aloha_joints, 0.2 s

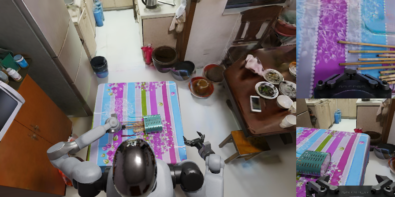R joints -120 74 71 135 20 -32 -38, 306 -342 218, 80 21 -56, 26 -97 0, 102. L joints 30 -41 38 -101 -121 28 -59, 448 155 22, 27 -12 -96, 4 -99 14, 0. Camera -102 -41 1403, 52 -2 -86, -6 -100 -1
[0.516, -0.713, 0.666, -1.756, -2.113, 0.488, -1.029, 0.00, -2.088, 1.283, 1.242, 2.352, 0.351, -0.553, -0.657, 1.00]

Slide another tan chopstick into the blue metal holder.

[0.523, -0.733, 0.673, -1.738, -2.094, 0.481, -1.016, 0.00, -2.088, 1.283, 1.242, 2.352, 0.351, -0.553, -0.657, 1.00]
